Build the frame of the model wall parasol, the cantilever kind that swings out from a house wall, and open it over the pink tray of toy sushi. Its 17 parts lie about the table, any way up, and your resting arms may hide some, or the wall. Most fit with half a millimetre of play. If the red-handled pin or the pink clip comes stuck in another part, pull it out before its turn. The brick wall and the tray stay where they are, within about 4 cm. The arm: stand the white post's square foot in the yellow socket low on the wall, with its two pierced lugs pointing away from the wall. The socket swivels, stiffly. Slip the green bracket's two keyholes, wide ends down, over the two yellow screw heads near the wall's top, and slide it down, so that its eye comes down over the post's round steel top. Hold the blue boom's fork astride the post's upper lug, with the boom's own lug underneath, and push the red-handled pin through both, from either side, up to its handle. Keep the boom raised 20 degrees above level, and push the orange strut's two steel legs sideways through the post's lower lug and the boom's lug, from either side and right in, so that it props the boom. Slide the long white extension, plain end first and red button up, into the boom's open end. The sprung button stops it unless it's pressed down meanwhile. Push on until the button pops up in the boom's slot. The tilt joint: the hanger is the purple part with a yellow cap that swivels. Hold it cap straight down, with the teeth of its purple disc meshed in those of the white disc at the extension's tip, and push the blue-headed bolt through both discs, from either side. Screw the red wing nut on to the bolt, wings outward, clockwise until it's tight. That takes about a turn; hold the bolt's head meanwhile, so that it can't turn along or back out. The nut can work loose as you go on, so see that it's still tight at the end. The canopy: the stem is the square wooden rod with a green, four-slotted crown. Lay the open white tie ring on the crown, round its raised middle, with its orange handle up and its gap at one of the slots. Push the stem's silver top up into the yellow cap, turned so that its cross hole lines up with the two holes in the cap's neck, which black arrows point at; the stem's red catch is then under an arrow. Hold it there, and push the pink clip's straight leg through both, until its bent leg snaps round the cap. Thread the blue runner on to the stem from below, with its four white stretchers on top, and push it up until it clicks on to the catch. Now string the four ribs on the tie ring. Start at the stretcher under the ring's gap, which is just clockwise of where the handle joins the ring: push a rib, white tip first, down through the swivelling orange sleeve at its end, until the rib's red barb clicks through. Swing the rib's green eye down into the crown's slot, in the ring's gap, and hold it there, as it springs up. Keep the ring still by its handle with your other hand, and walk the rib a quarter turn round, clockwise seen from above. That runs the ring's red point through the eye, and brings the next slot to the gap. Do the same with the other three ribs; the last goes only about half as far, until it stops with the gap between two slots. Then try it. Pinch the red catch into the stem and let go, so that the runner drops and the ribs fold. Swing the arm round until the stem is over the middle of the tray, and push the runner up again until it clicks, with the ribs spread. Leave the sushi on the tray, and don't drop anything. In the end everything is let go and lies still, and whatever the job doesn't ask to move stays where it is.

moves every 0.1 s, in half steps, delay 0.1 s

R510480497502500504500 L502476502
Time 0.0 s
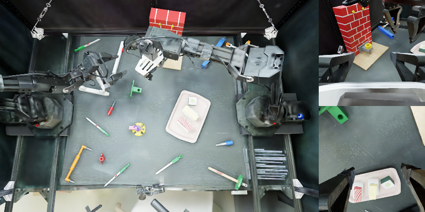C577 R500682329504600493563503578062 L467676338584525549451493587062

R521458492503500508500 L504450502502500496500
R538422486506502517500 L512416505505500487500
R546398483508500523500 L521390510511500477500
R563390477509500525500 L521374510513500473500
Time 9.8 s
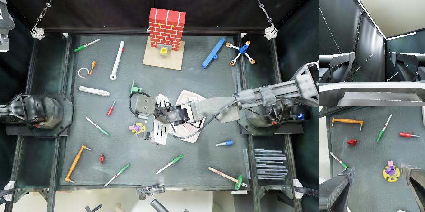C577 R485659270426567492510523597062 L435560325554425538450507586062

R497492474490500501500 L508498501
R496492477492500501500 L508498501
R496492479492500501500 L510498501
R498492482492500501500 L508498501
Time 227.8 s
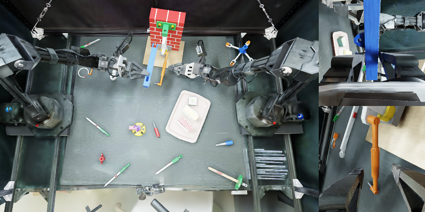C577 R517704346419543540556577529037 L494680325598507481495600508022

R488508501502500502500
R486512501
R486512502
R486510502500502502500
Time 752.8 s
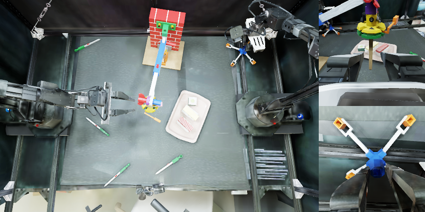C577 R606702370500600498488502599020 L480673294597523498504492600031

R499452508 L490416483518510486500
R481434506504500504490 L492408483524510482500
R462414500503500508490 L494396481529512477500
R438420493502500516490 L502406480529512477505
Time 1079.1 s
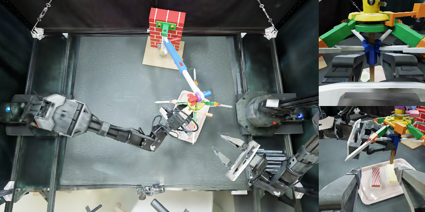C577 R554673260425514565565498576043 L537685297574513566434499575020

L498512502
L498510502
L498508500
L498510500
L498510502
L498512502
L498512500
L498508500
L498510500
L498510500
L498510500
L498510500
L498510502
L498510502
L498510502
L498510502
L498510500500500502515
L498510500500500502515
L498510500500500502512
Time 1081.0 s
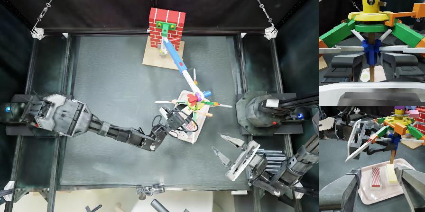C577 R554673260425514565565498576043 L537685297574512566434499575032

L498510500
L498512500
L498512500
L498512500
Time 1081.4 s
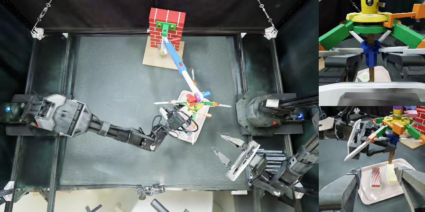C577 R554673260425514565565498576043 L537685297574512566434498575033

L498512502
L498508502
L498510500
L498508500
L498510500
L498510502
L498510502
L496510500
L498508500
L498510502
L498510502
L498510500
L498510502
L498512502
L498510500
L498506500
L498506502
L498506502
L498504502
L498504502
L498504500
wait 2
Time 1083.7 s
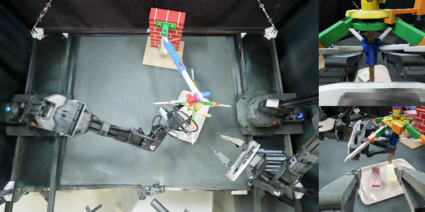C577 R554673260425514565565498576043 L537686297574513566434498575033

hold
hold
hold
hold
hold
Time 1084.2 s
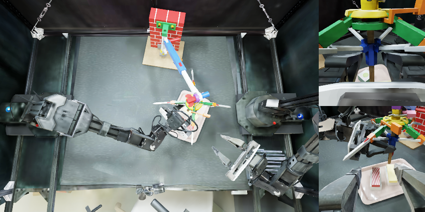C577 R554673260425514565565498576043 L537686297574513566434498575033

hold
R502492504505498494500 L489498491
R503482512509494487500 L476494479
R504472521516490480500 L458488461
R503466525519486476500 L446472442
R502478516512490485500 L461470448
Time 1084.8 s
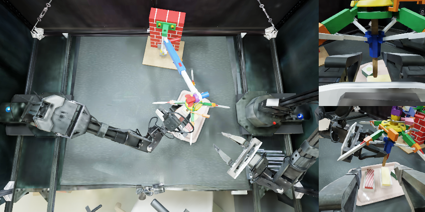C577 R555669263424516563560483578043 L531688294573514567433497574033

R502480516511490487500 L461464448495504491500
R502478518516490486500 L457458449493504489500
R502476518516488484500 L454454445491504487500
R502476520518488484500 L452448437488508485500
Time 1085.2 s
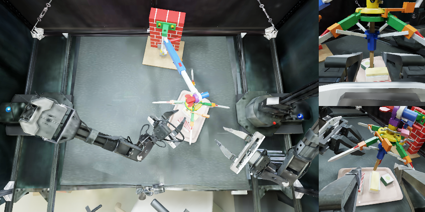C577 R555665267422518560554469578043 L524684286575513565434502575033

R502478522518486482500 L452446437484510480500
R502480520516486484500 L454444443482510480500
R501478524518486484500 L454440445480512478500
R503478526522484482500 L451438449478514476500
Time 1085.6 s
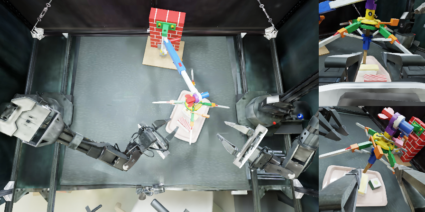C577 R556662271420520557543454577043 L516677276579512560439518577033

R502482520518488486500 L462448462484510480500
R502484522520486486500 L471450473482512482505
R503482528524484482500 L476448483478514480505
R504482535528480479500 L488442501473518475505
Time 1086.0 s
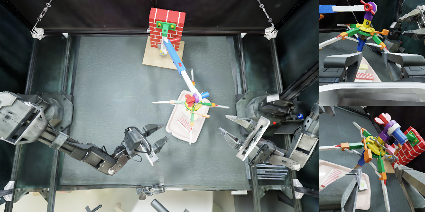C577 R557659277418522553531438572043 L510669272584509553447535577037

R504482535530480479500 L497444512473518475500
R503486532530480481500 L510446535472518479500
R501488532528482483500 L520448560474516481500
R500492520519486490500 L519462552483512486500
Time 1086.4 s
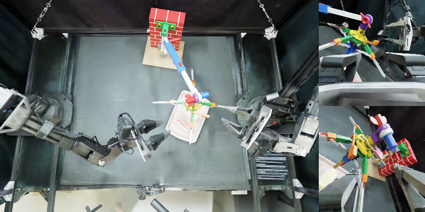C577 R558656284415524548513422561043 L511660276591506542463557573039

R498494518519488490500 L520470554487510491500
R498494522523486488500 L524472555485512492500
R496494520519488490500 L522474555485512492500
R496496522523486490500 L533482550492506495500
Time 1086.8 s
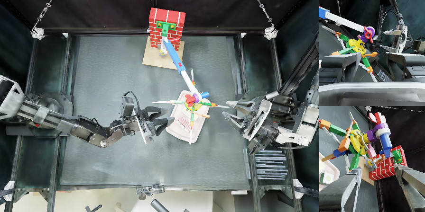C577 R558655288414524544502414552043 L515655286593505536471567568039

R495496524525486491500 L541494531
R494496519521488492500 L542492517
R486494519519488494500 L529498509
R482494518519490494500 L518496504
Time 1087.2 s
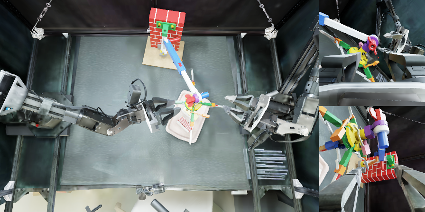C577 R557655292412524541494409540043 L519655290594505534472568568039

R480494516517490496500 L510496501
R487494509510494499500 L508494501
R486494501 L508496501
R484494496 L508498501
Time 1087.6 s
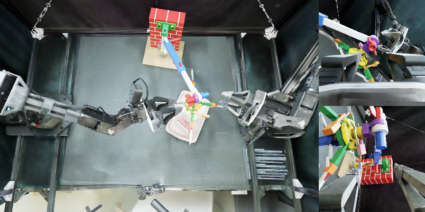C577 R555654296411523539490406532043 L520655290594505534472568568039

R480494498500500500500 L508496501
R478494498 L508496501
R478492498498498502500 L506496501
R483490494 L506494501
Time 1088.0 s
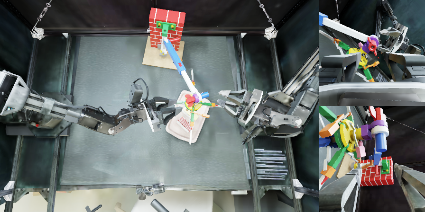C577 R553655297411524539489406533043 L520655290594505534472568568039

R487490493 L506494501
R491490491 L506496499
R493490493 L506496501
R493490491 L506498503
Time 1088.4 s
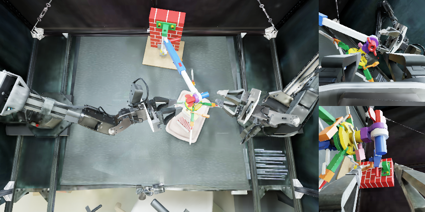C577 R552655297411523538490406533043 L521655290594505534472568568039

R493490493 L504498500
R495492491
R495492491
R493492491
R493490491
R495492491
R493492489
R495492491
R493490491
R493490491
R493490491
R495490491
R495492491
R493492491
R493492491
R495492491
R495492491
R493492491
R493492491
R495492491
R495490491
R487490491
R481490492498500500500
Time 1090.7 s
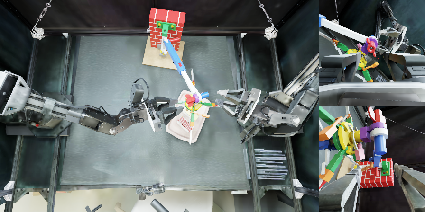C577 R552655297411523538490406533043 L521654290594504534472567568039

R481488492
R481488494500502498500
R479488492
R479488494
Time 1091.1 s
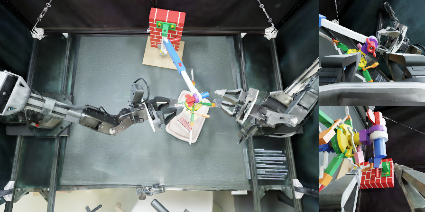C577 R549654297411525539489406533043 L521654290594504534472567568039

R477488493496500500500
R477488491
R477486491
R479488492
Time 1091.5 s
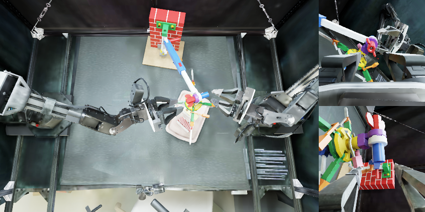C577 R547654297412526539488407535043 L521654290594504534472567568039

R477488491498500500500
R479488494
R476490495
R478494498
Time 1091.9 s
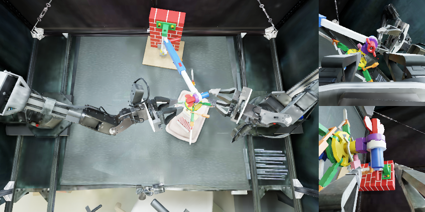C577 R545654297412527540488407535043 L521654290594504534472567568039

R478494500
R478494500
R476492499
R476494497
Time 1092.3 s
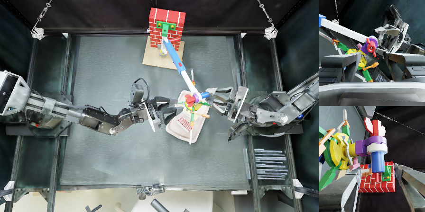C577 R542654298412527540487407534043 L521654290594504534472567568039

R486494501
R496496500
R498496498
hold
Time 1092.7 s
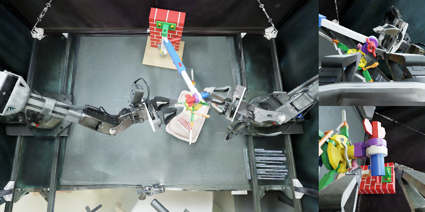C577 R541654299412527539487407535043 L521654290594504534472567568039

R496500496
R496498498
R496498498
R494500495
R494500495
R494500495
R494498495
R494498495
R494498495
R494500495
R496500498
R494500495
R494500495
R494500495
R494498495
R494498495
R494498495
R494498495
R494498495
R494498495
R494498495
R496498498
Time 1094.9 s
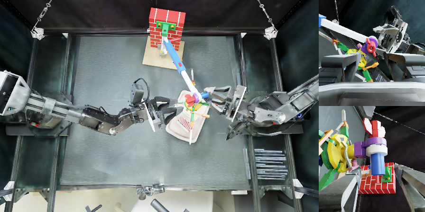C577 R541655299412527539488407535043 L521654290594504534472567568039

R496496498
R496494498
R492492495
R490492495498502500500
R490490495
R492492497
R498496498
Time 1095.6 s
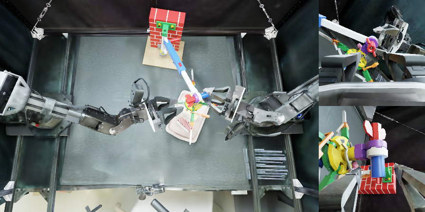C577 R541655298412527540487407535043 L521654290594504534472567568039

R502498500
hold
hold
hold
hold
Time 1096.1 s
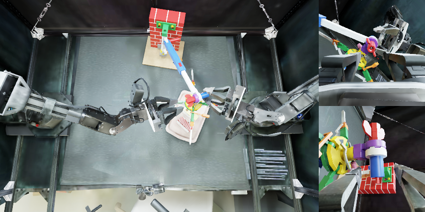C577 R541654299412527540488407535043 L521654290594504534472567568039

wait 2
R502500500500500500460
R500500500500500500460
R500500498500498500470
R500498498500498500482
